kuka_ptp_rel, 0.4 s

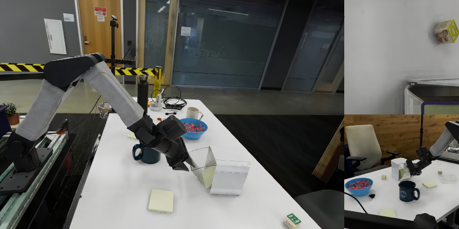R joints -7 124 73 6 -23 -89, 544 -43 72, 70 30 -65, 70 -11 71, 26. Camera 344 -512 505, 21 89 -41, 98 -18 10

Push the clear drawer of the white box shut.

PTP_REL {A1 -0.04, A2 0.12, A3 -1.87, A4 1.29, A5 -0.18, A6 -0.08}
GRIP(25.4)
